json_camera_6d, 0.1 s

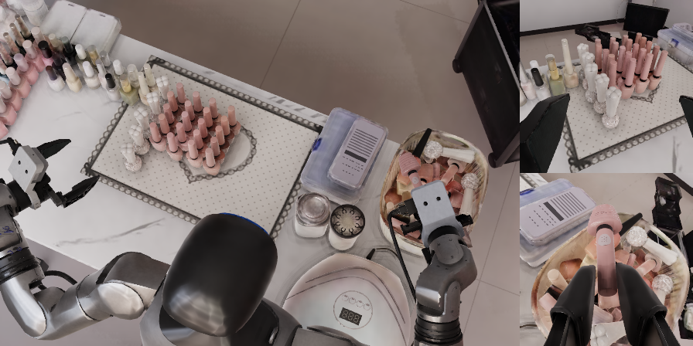R 265 39 1230, -13 -58 80, 93 -36 -11, 15. L -300 -19 1255, 75 -49 44, 64 70 -32, 82. Camera 1320, 0 -37 -93
{"right": {"position": [0.265, 0.039, 1.230], "rotation": [-0.355, -0.730, -0.584, 0.926, -0.359, -0.114], "gripper": 0.015}, "left": {"position": [-0.300, -0.019, 1.255], "rotation": [0.153, -0.526, -0.837, 0.640, 0.698, -0.321], "gripper": 0.082}}

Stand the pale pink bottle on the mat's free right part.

{"right": {"position": [0.218, 0.013, 1.246], "rotation": [-0.533, -0.588, -0.608, 0.772, -0.632, -0.065], "gripper": 0.000}, "left": {"position": [-0.300, -0.019, 1.255], "rotation": [0.153, -0.525, -0.837, 0.640, 0.698, -0.321], "gripper": 0.082}}
